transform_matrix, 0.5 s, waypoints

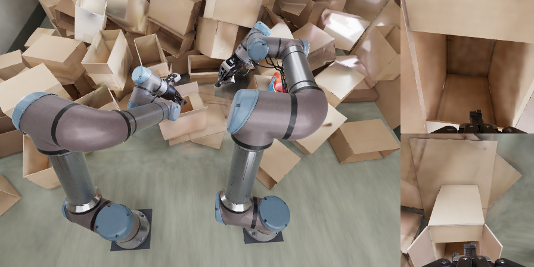R 608 -138 351, -15 56 -82, -97 -25 0, 0. L 593 39 248, 18 -54 -82, 94 33 -1, 0. Camera -133 -23 1119, 52 -1 -86, -5 -100 -1
right matrix: 0.207 -0.967 -0.149 0.608 -0.791 -0.255 0.556 -0.138 -0.576 0.003 -0.818 0.351; gripper: 0.000
left matrix: -0.278 0.943 0.182 0.593 0.776 0.332 -0.536 0.039 -0.566 -0.007 -0.824 0.248; gripper: 0.000

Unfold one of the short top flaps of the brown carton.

right matrix: 0.206 -0.967 -0.149 0.608 -0.791 -0.254 0.556 -0.138 -0.576 0.004 -0.818 0.351
left matrix: -0.212 0.966 0.144 0.598 0.793 0.257 -0.552 0.022 -0.571 -0.003 -0.821 0.216
